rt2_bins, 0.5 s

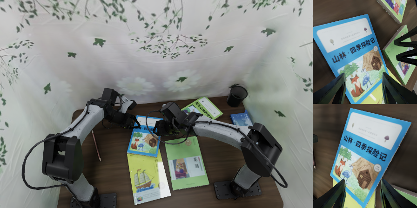R 279 2 95, 25 52 -82, 15 -85 -50, 51. L 317 118 110, -2 -63 -78, -52 -66 55, 53. Camera -87 30 919, 53 -3 -85, -9 -100 -2

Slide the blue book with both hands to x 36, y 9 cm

0 128 127 117 125 142 121 124 130 130 115 135 140 127 119
